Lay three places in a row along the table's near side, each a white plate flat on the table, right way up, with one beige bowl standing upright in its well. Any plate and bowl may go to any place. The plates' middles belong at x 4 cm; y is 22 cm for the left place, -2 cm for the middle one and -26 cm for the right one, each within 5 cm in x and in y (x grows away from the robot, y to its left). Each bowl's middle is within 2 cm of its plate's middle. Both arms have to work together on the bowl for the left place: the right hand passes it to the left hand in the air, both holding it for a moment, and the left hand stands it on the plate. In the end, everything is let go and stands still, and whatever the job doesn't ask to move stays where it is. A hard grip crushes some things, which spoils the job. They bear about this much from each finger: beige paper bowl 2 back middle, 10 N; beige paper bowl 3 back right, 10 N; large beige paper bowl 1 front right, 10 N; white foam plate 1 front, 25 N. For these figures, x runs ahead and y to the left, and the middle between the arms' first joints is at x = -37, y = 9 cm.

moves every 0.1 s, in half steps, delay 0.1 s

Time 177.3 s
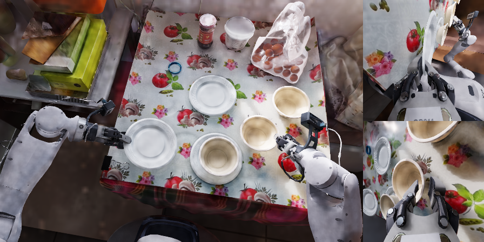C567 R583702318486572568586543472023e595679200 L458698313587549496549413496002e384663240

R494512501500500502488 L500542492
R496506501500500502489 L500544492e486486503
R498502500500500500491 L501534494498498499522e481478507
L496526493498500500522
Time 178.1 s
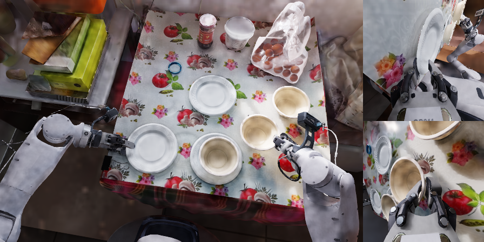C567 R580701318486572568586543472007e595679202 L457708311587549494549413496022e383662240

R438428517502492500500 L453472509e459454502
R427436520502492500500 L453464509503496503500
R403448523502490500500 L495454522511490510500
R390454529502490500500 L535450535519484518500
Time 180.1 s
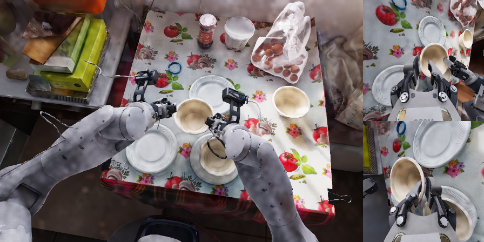C567 R525692331475572565589543488007e577681229 L493678337545570556588454487023e399656264

L495508497
L498506499
hold
hold
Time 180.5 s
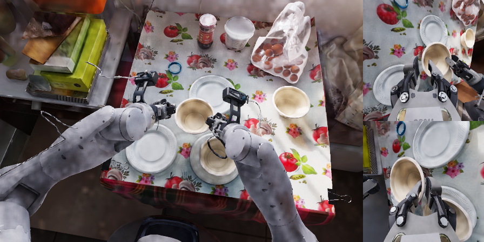C567 R525691331475572565590543487007e577681229 L492679336544571555588455487023e398656264

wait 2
L506518499
L510536498502500500500
L517550494
L523554492
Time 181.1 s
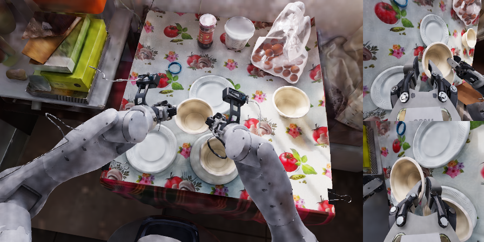C567 R525692331475572565589543487007e577681229 L494683337544570556588455486023e399657263

L521542493500500500484
L515532494500500500484e519526485
L508516498500500500491e512518489
L505508497
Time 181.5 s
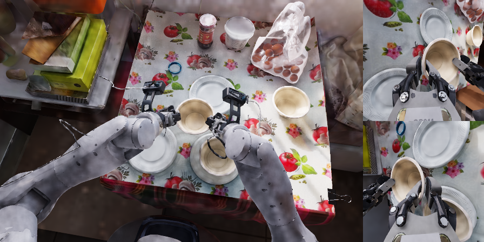C567 R525692331475572565590543487007e577681229 L497690336544570557589456486009e402662261

hold
hold
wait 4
R498500500500498500509
R498500500500498500509
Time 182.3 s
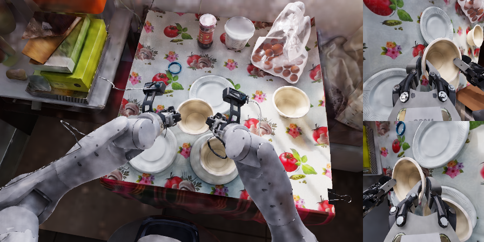C567 R525692331475572565590543487008e577681229 L497691336544570557589456487008e403663261

R500500500500500500506
hold
hold
hold
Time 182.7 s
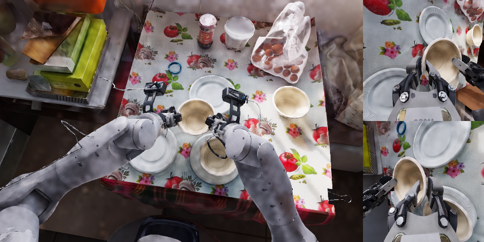C567 R525692331474572565590543488014e577681230 L498691336544570557588455486008e403663261

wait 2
R510486498500500500515
R520470497500500500515
R536444497502500500509 L484498492
R545430497 L467496481
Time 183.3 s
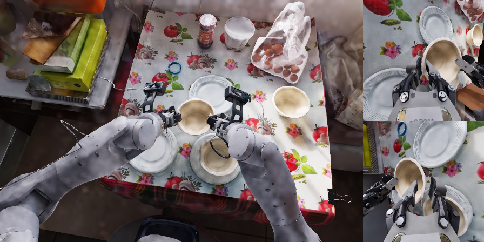C567 R527688330474572564590543488028e578679230 L497691335544570556588455486008e401662260

R533452502502502501500 L432494465
R517480504501504504500 L408492450498500499500
R518514508496508519494 L392496444e413490414
R529530518496514534494 L389498442e415484403
